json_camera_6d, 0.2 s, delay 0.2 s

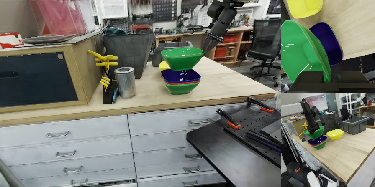R 295 -186 645, -32 73 60, 85 51 -17, 4. Camera 387, -8 -88 -47
{"arm": {"position": [0.295, -0.186, 0.645], "rotation": [0.424, -0.453, 0.784, 0.846, 0.506, -0.166], "gripper": 0.004}}

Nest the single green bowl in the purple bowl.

{"arm": {"position": [0.297, -0.141, 0.671], "rotation": [0.439, -0.454, 0.775, 0.836, 0.524, -0.166], "gripper": 0.000}}
